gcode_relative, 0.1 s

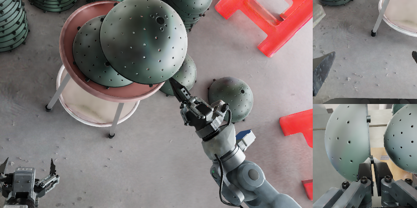R 415 -111 450, 84 53 9, 8 4 -100, 5. L 303 216 215, 80 -11 -59, -12 -99 2, 101. Camera 163 179 1028, 30 -36 -88, -15 -93 33

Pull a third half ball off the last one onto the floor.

T1 G91 G1 X-10.9 Y-8.6 Z-2.7 A0.4 B-1.0 C-0.2 S0.0
